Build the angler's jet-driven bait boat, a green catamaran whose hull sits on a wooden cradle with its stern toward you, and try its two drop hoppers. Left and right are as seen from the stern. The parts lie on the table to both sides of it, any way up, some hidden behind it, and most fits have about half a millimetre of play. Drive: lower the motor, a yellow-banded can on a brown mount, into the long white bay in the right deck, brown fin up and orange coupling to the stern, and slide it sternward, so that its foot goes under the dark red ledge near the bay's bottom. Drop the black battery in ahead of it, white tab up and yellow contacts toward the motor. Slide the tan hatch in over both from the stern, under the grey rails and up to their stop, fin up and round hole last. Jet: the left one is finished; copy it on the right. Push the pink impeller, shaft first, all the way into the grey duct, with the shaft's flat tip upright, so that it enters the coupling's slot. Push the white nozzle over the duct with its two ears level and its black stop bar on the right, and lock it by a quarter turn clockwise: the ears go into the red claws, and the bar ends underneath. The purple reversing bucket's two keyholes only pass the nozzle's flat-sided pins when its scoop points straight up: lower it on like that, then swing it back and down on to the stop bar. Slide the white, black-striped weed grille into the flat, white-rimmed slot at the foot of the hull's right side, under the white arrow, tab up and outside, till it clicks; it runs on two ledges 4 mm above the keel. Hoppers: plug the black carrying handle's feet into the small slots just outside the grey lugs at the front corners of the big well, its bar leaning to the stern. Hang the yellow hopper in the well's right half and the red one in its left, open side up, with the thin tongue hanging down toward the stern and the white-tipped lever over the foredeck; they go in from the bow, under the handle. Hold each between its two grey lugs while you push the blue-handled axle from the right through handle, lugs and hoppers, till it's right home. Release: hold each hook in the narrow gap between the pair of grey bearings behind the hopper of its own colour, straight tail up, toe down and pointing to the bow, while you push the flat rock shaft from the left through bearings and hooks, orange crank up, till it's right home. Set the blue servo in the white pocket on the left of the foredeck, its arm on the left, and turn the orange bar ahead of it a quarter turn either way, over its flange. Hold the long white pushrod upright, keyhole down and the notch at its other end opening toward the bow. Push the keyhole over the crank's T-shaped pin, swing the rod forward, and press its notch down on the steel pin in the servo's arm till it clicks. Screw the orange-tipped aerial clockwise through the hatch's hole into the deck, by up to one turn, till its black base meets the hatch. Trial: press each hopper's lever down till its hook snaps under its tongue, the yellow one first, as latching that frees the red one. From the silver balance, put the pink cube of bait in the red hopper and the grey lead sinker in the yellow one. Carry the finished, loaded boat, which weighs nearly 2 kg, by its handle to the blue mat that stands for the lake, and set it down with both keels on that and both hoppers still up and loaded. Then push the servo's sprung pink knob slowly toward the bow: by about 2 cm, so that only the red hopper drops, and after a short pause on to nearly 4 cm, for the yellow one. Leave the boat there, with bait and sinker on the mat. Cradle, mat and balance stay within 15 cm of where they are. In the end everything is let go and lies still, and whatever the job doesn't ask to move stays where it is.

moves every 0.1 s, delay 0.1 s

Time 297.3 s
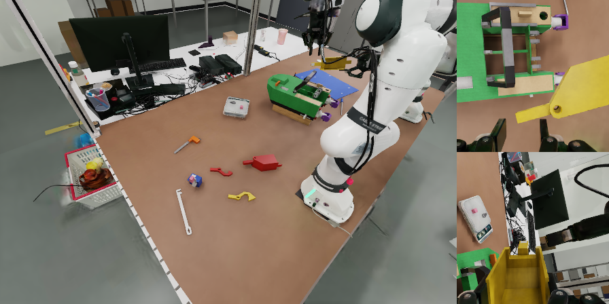C547 R640594488411525537492410542057e788524520 L612591499525596490569475432038e606525387

R499501499440517526490 L498499499517566494500
R498501499440516526490 L498499499517566494500
R498502499440516526490 L498499499517565494500
R498502499440515526490 L498499499517565494500
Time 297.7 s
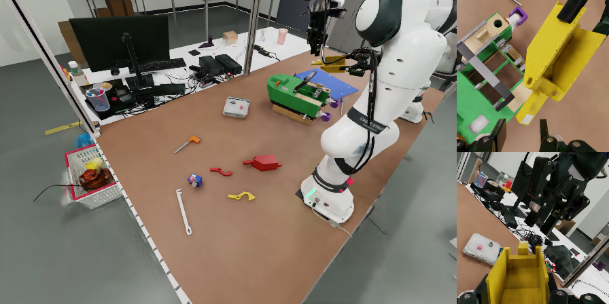C547 R641594488411524538523453585057e788524520 L612591500525596490509487401038e606525387

R498503499458510518490 L498499499512546496500
R498503500476505510490 L499499498508527498500
R498503500489501504490 L498501499503512495500
R498503500494500502490 L497504499500506491500
